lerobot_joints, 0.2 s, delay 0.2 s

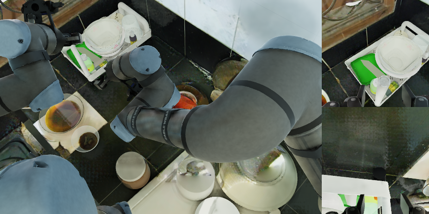R joints -37 -133 -92 1 96 -186, 578 300 101, 33 64 -69, -88 47 1, 55. L joints -65 -86 -124 -21 76 13, 584 364 270, 66 5 -75, 11 -99 3, 56. Camera 11 -6 887, 49 10 -87, 5 -100 -9
{"right_j1.pos": -36.8, "right_j2.pos": -132.9, "right_j3.pos": -91.6, "right_j4.pos": 0.6, "right_j5.pos": 96.5, "right_j6.pos": -185.9, "right_grip.pos": 63, "left_j1.pos": -64.6, "left_j2.pos": -85.7, "left_j3.pos": -123.7, "left_j4.pos": -21.3, "left_j5.pos": 76.4, "left_j6.pos": 13.3, "left_grip.pos": 63}

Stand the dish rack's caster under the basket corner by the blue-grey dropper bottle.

{"right_j1.pos": -36.8, "right_j2.pos": -132.9, "right_j3.pos": -91.6, "right_j4.pos": 0.6, "right_j5.pos": 96.5, "right_j6.pos": -185.9, "right_grip.pos": 62, "left_j1.pos": -61.7, "left_j2.pos": -74.7, "left_j3.pos": -124.1, "left_j4.pos": -32.7, "left_j5.pos": 74.6, "left_j6.pos": 15.7, "left_grip.pos": 100}
